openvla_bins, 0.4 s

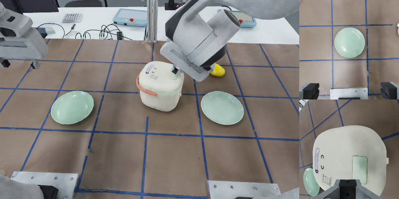R 103 -117 739, -46 40 79, 81 55 19, 0. L -384 -105 543, -1 62 78, 100 6 -4, 78. Camera 733, -1 -62 -78

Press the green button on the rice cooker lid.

126 128 141 128 129 130 0 128 128 128 128 128 128 255
